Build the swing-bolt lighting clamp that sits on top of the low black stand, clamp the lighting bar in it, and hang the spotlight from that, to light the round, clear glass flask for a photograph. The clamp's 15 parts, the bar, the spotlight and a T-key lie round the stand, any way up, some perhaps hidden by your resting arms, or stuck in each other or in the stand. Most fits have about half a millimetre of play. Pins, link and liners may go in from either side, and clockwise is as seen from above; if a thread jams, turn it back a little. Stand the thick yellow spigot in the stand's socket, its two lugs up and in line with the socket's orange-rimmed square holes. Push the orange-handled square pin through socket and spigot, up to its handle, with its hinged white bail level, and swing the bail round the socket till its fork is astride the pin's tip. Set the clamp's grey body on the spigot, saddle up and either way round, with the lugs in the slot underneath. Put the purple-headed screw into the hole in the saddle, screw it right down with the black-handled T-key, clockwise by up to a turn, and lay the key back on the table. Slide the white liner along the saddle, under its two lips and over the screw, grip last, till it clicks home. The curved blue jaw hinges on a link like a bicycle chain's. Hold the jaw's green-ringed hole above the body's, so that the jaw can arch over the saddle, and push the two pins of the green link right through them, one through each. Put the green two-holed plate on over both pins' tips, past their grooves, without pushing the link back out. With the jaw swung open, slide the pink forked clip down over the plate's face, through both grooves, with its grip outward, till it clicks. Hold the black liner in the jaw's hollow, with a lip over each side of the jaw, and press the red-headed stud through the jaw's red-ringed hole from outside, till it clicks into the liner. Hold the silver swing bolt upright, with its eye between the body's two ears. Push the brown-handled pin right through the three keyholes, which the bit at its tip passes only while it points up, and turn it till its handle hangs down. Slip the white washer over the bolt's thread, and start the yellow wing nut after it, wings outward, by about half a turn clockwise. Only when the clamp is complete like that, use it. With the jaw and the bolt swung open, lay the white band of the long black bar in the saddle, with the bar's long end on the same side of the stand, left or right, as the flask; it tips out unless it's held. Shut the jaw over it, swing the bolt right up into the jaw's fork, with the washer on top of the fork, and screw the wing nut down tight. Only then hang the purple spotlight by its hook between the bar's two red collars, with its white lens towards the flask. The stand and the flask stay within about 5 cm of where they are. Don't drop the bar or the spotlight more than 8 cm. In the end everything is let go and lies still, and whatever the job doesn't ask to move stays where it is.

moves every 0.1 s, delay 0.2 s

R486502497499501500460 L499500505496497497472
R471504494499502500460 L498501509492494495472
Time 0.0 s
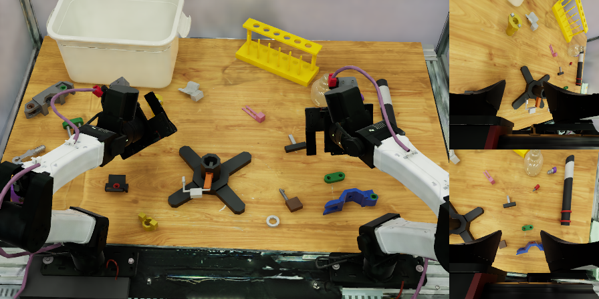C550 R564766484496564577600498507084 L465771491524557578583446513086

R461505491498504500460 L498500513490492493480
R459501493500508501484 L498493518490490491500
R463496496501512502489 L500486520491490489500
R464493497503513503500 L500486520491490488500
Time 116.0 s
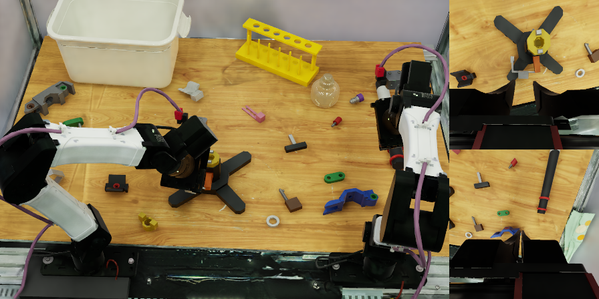C550 R592765481493583556599499514000 L484783464521580556597493475042

L503509502500504501500
L502509501500504501500
L501511501499503501500
L501513501499503501500
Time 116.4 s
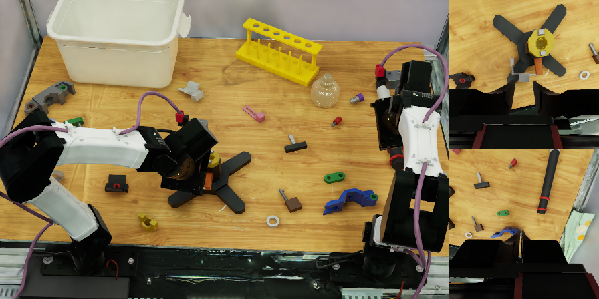C550 R592765481493583556599499514000 L485785465521580557596493474042

L502510500499503501500
L502507498499504501500
L502504498499504501500
L501503497499504501500
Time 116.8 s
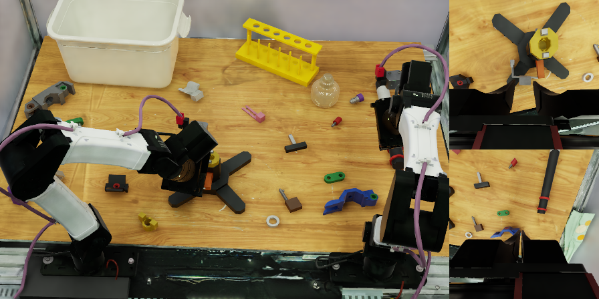C550 R592765481493583556599499514000 L485788466520580557596494474042

L500504497499504501500
L500504497498503501500
L500504497498503501500
L501502497
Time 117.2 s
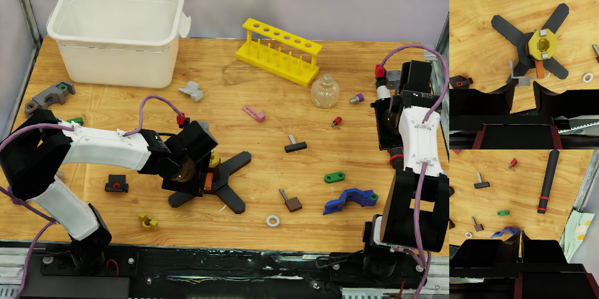C550 R592765481493583556599499514000 L485788466521580557596494473042

L501501498
hold
L500500499500500500460
L500500500500500500460
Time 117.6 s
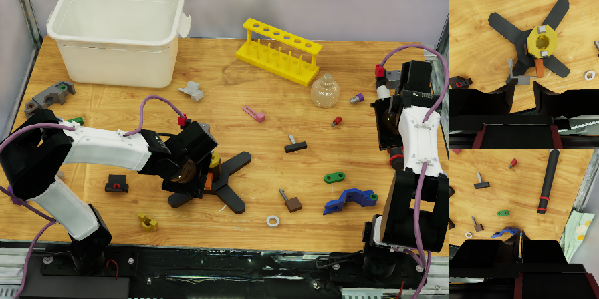C550 R592765481493583556599499514000 L485789465522581555596494471042

L500500500500500500471
L500500500500500500476
L500500500500500500476
L500500500500500500476
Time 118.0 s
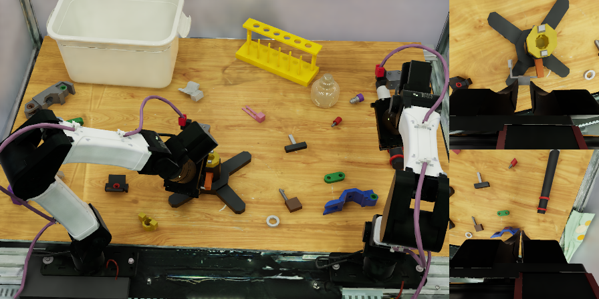C550 R592765481493583556599499514000 L485789465522581555596494471025

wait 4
L498500503501506500490
L497499506501513500490
L496500509502519500490
L496499510502522500490
L496499511503524500490
L497499511504525500490
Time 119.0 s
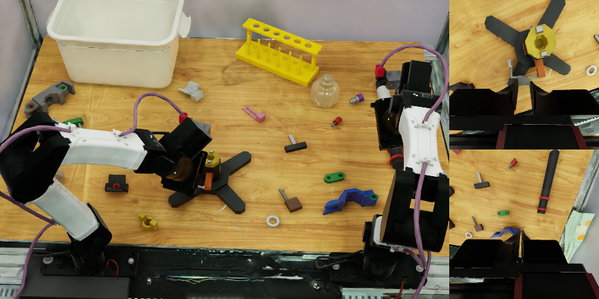C550 R592765481493583556599499514000 L484789467529581551591493459025

L498499512505525500490
L498498512505525501490
L499498512505525501490
L500498512505525500490
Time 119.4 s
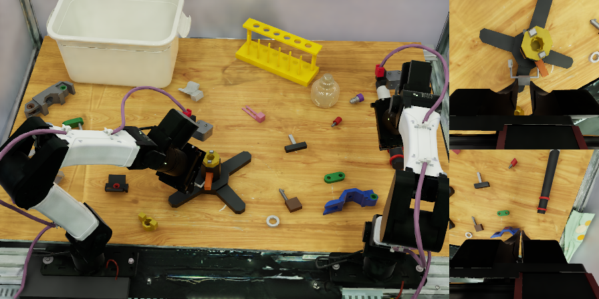C550 R592765481493583556599499514000 L483789469541580544579493439025

L500498512504525500490
L501498512504525501490
L502498512504525501490
L502498512504525501490
